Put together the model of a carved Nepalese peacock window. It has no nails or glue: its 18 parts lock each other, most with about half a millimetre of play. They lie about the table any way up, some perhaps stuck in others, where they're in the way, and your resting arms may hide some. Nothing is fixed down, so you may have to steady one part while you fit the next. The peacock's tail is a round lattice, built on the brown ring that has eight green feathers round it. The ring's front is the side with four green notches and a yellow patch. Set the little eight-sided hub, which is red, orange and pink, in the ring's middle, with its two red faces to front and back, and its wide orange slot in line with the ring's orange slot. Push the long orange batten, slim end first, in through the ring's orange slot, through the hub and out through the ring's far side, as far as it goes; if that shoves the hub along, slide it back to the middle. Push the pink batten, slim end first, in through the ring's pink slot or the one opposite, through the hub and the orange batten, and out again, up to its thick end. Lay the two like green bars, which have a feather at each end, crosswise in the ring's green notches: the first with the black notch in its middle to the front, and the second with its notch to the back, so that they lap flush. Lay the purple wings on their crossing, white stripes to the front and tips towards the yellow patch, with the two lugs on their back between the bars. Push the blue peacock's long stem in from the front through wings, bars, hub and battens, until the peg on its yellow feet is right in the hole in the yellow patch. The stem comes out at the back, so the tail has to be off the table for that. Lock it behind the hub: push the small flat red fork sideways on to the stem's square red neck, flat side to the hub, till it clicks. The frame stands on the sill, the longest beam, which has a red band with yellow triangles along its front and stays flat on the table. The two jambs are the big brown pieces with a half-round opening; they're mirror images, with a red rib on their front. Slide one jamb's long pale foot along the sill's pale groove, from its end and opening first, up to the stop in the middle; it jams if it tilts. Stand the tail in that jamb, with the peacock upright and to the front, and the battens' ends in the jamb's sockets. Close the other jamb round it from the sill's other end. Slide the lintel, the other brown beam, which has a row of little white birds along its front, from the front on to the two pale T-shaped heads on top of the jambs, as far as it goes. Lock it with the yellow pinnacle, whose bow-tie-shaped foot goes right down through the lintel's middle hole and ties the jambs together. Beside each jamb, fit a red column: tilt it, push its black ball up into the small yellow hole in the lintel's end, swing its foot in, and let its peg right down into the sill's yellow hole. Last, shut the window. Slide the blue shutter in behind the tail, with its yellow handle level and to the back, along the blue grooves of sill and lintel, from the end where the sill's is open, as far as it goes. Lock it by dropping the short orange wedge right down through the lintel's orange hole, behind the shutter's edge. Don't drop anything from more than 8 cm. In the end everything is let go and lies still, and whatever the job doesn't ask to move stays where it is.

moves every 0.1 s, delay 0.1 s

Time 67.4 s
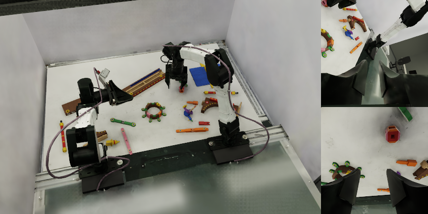C551 R521767498496599517600505496055 L468725445591506542525412459024

R525528529508491496500
R515535515503494496500
R509530507501497497500
R507523504
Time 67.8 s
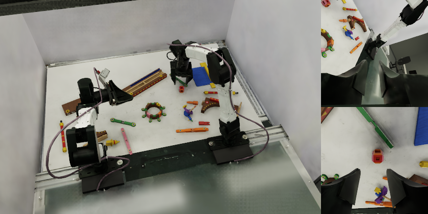C551 R527771507496597525600503505055 L468725445591506542525412459024

R508516502
R508512501
R509512500
R509511499
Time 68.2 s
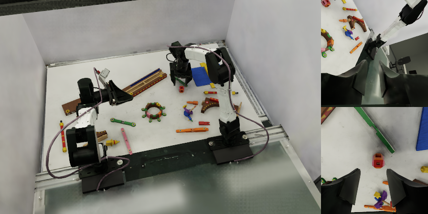C551 R527773508496596526600503506055 L468725445591506542525412459024

R507508499
R504504500
R501501500
hold
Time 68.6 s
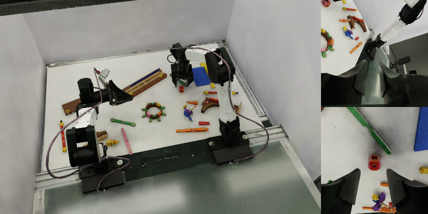C551 R529776508498597525600501505055 L468725445591506542525412459024

hold
R501505500
R501509501
R501513502
R501513502
R500511503
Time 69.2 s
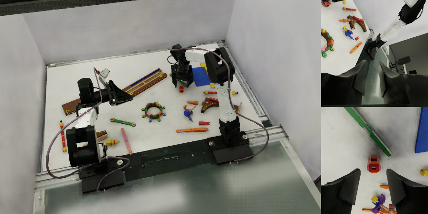C551 R529778508498597525600501505055 L468725445591506542525412459024

R500509503
R499508503
R499508502
R499506501
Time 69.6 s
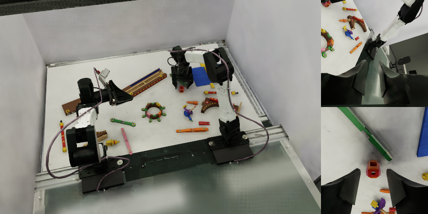C551 R529781509498597525600501505055 L468725445591506542525412459024

R499503501
hold
hold
R500500500500500500460
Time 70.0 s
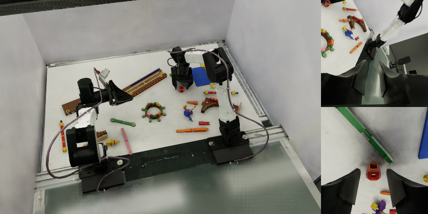C551 R529782509498597525600501505055 L468725445591506542525412459024

R500500500500500500460
R500500500500500500460
R500500500500500500471
R500500500500500500471
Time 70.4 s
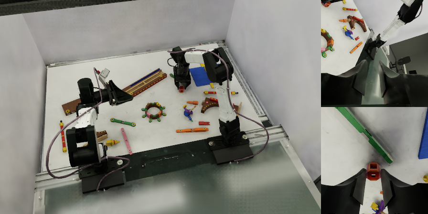C551 R529782509498597525600501505029 L468725445591506542525412459024

R500500500500500500471
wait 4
R500490500
R499480500
R489465493501495501490
R478449488502490501490
R457443475503480502490
R439440462504471504490
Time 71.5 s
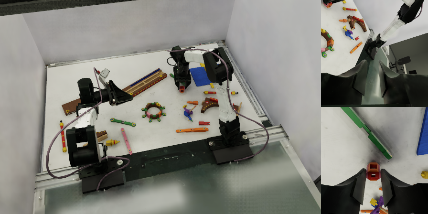C551 R527778507499597523599499510029 L468725445591506542525412459024

R429447447503465504490
R430456439502462504490
R436466435500462504490
R441472433500463504490
